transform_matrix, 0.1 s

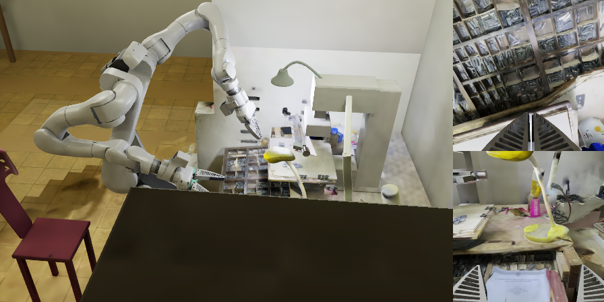R 357 -261 155, 94 0 -35, -1 -100 -2, 119. L 488 116 160, 47 0 -88, 24 96 13, 3. Camera 514 -1551 1217, -8 82 -56, 99 10 0
right matrix: 0.350 -0.007 0.937 0.357 -0.021 -1.000 0.000 -0.261 0.937 -0.019 -0.350 0.155; gripper: 0.119
left matrix: -0.846 0.243 0.475 0.488 0.275 0.961 -0.003 0.116 -0.457 0.128 -0.880 0.160; gripper: 0.003

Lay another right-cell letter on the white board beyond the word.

left matrix: -0.846 0.115 0.520 0.526 0.156 0.987 0.036 0.113 -0.510 0.111 -0.853 0.173; gripper: 0.000
